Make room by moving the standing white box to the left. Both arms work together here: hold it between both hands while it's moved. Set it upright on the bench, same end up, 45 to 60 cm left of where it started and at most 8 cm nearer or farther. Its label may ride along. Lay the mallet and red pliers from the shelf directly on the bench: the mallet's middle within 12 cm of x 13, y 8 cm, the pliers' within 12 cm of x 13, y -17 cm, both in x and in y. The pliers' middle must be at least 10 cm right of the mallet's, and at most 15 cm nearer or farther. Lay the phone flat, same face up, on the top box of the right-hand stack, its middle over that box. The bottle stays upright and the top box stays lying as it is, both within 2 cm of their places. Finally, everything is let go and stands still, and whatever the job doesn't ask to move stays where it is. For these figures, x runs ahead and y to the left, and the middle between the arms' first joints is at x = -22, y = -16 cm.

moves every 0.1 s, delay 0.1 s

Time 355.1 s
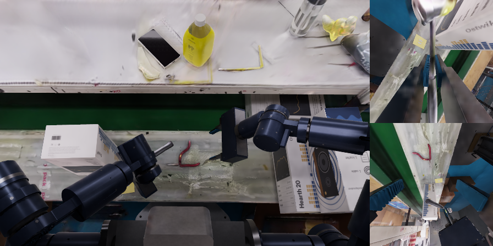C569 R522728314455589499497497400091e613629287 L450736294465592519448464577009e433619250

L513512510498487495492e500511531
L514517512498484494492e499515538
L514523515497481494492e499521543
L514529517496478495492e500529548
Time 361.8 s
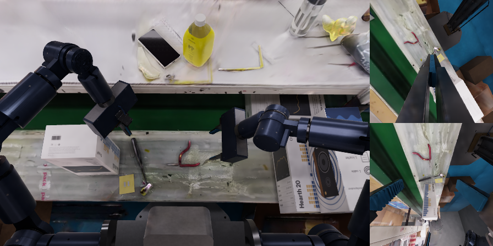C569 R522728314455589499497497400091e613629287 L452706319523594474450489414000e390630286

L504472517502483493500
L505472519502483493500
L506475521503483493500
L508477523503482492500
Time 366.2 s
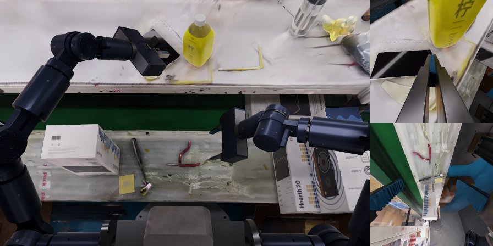C569 R522728314455589499497497400091e613629287 L484685381556570544561502421000e404632288

L504501506500498499500
L505501508500497499500
L505502508501497499500
L505501507501497499500
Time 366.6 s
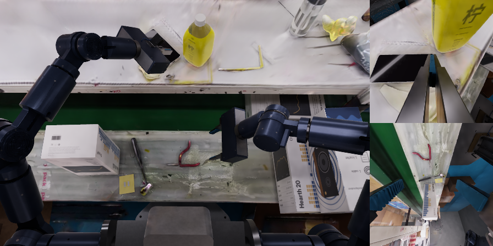C569 R522728314455589499497497400091e613629287 L486685385555569547564501423000e407633289

L504501507500498499500
L504501506500498499500
L504502505
L503501505500498499500
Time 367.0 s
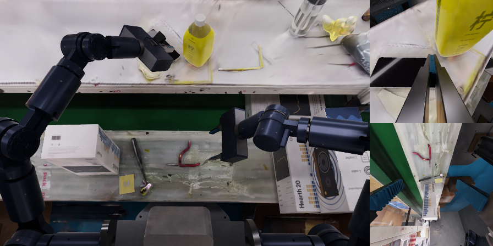C569 R522728314455589499497497400091e613629287 L488685387554568549567501426000e409635290

L503501505
L503500504500499499500
L502501503
L501501503500499500500
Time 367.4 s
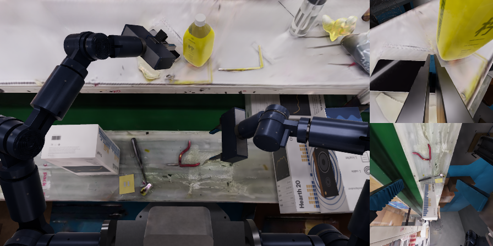C569 R522728314455589499497497400091e613629287 L489685389554567551569500427000e411636290

L502501503500498500500
L502500503
L502500502
L501501502500499499500
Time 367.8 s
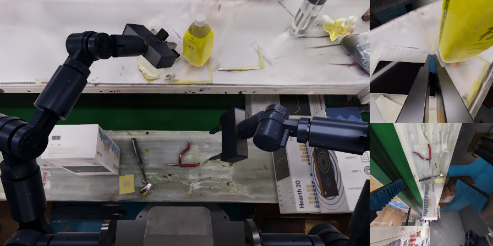C569 R522728314455589499497497400091e613629287 L490686391553567552570500429000e412637291

L501501502
L501500502
L501500502
L502501502500499500500
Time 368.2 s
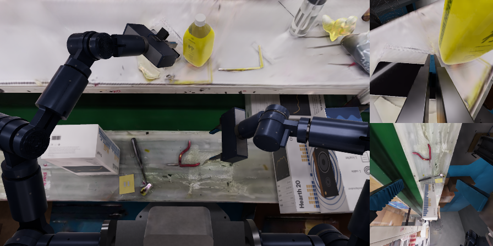C569 R522728314455589499497497400091e613629287 L490686391553567552571500429000e413637291

L502501502e505498498
L501501502
L501500502501499499500
L501500502
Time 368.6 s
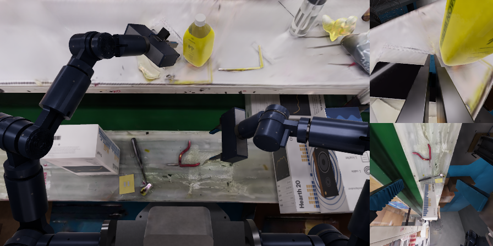C569 R522728314455589499497497400091e613629287 L491687392553567553572499430000e414638291

L501500502
hold
hold
hold
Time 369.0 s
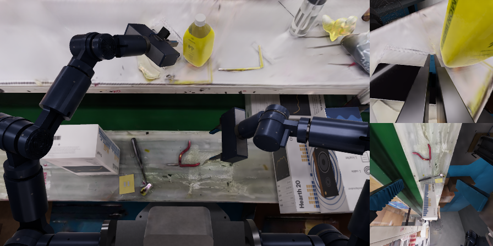C569 R522728314455589499497497400091e613629287 L491686393553566554572500431000e415638291

hold
L503504503
L505509506
L504508504
L504508504
L505510506
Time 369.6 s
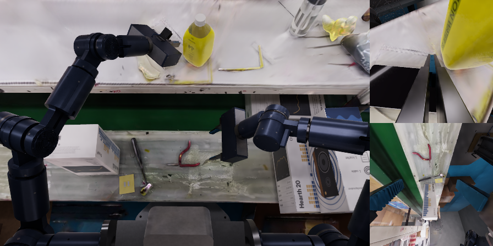C569 R522728314455589499497497400091e613629287 L493689395553566554572499431000e416641293

L504508504
L504508504
L505510506
L504508504
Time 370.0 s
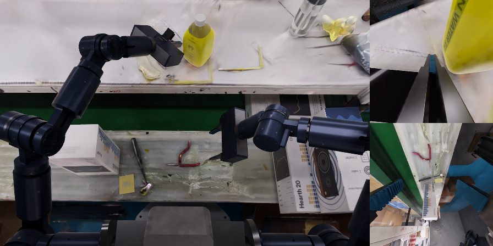C569 R522728314455589499497497400091e613629287 L495692397553566554572499431000e418644295

L502507502
L502509502
L501511501
L500510501
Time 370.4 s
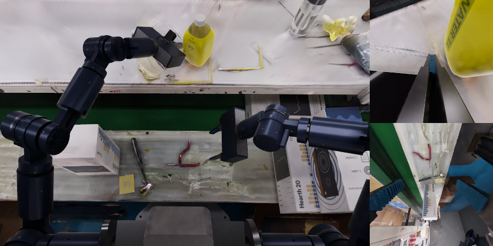C569 R522728314455589499497497400091e613629287 L495696398553566554572499431000e419647296

L496505497
L491501494
L490499493
L489499493e491485493
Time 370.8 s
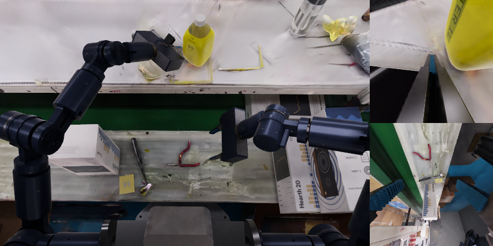C569 R522728314455589499497497400091e613629287 L494698396553565554572499431000e416644295

L489499493e492486493
L490498493
L492484495
L494468497
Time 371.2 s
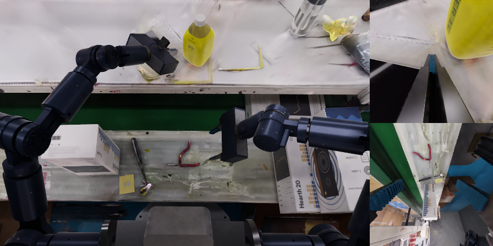C569 R522728314455589499497497400091e613629287 L490697393553566554572499430000e412638292

L492475497
L489490496
L487494496
L487493496
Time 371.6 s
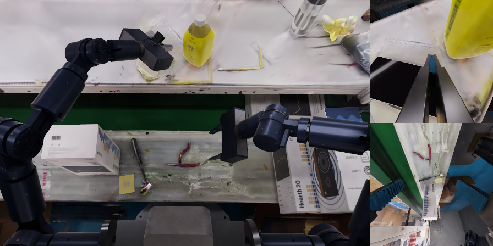C569 R522728314455589499497497400091e613629287 L486690392553566553572499431000e410635290

L488494495
L488494495
L488493496
L491495497
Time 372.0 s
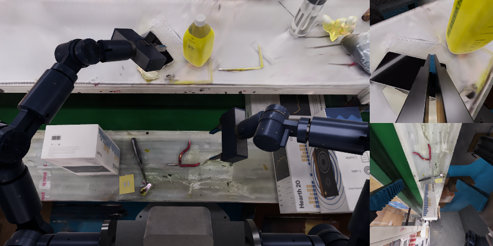C569 R522728314455589499497497400091e613629287 L480687389553566553572499431000e405631287

L490496497
L488496496
L487495495
L488496495
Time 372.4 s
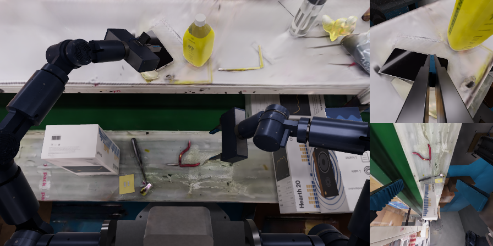C569 R522728314455589499497497400091e613629287 L476686388553566553572499431000e401629285

L487495495
L487495495
L487495496
L489496496
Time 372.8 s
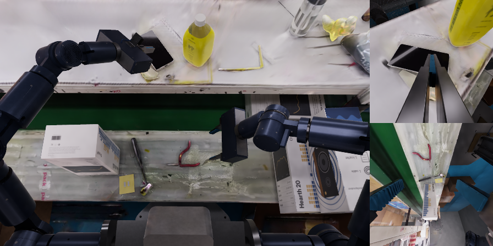C569 R522728314455589499497497400091e613629287 L471684385553566553572499431000e396626283

L489496496
L488496495
L487496495
L487495495
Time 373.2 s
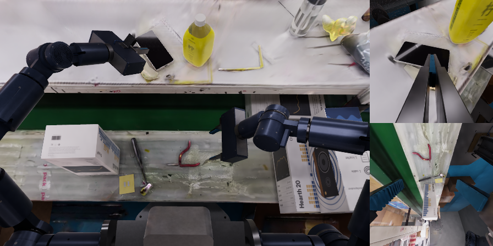C569 R522728314455589499497497400091e613629287 L466683383553566553572498430000e392625281

L487495495
L487495495
L487496496
L489496496
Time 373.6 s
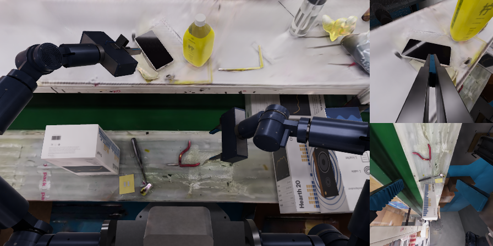C569 R522728314455589499497497400091e613629287 L461681381553566554572499430000e387623278

L489496496
L488496496
L487496495
L487495495
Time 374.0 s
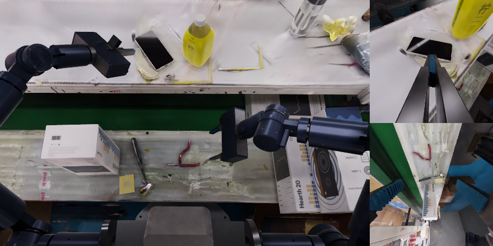C569 R522728314455589499497497400091e613629287 L456679379553566554572499430000e383622276

L487495495
L487496495
L488496495
L489496496
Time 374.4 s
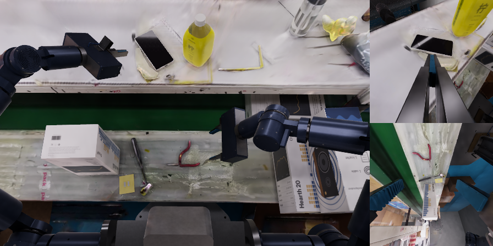C569 R522728314455589499497497400091e613629287 L450678377553566554572499430000e379621273

L489496496
L488496495
L487495495
L487496495
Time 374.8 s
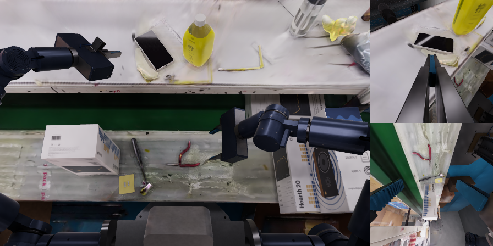C569 R522728314455589499497497400091e613629287 L445676375553566554572499430000e375620270

L487496495
L487495495
L487496495
L489496496
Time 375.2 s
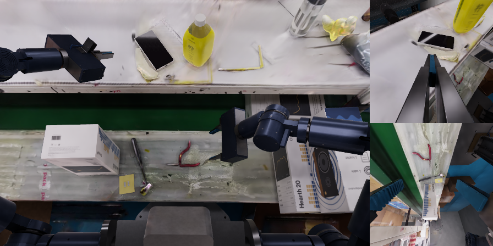C569 R522728314455589499497497400091e613629287 L440674373553566554572499430000e371620267

L490496496
L491497496
L492497497
L492497497
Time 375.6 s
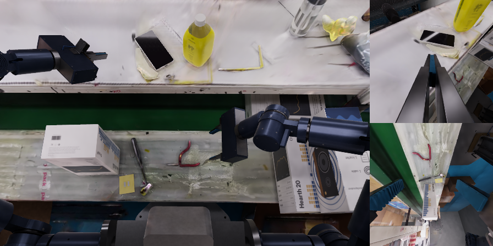C569 R522728314455589499497497400091e613629287 L436673371553565554572499430000e368620265

L492498497
L494498498
L494498498
L495498498
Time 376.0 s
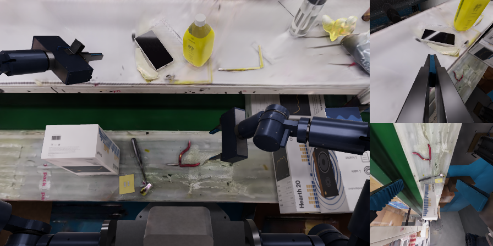C569 R522728314455589499497497400091e613629287 L433672370553566554572499430000e366620263

L495499498
L496499498
L496499499
L496499499
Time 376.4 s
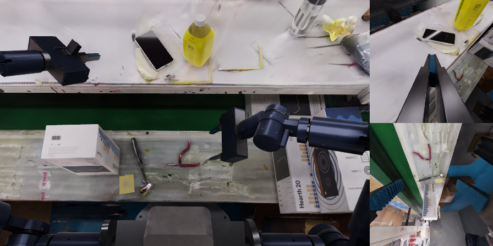C569 R522728314455589499497497400091e613629287 L431672369553565554572499430000e365620262

L497499499
L498499499
L497499499
L497499499
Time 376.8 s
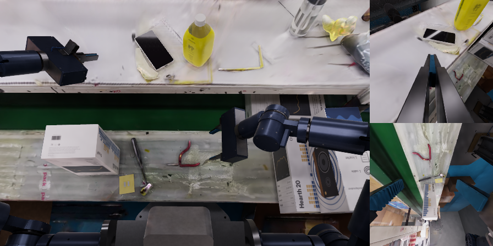C569 R522728314455589499497497400091e613629287 L430671369553565554572499430000e364620262

L498499499
L498499499
L498499499
L498499499
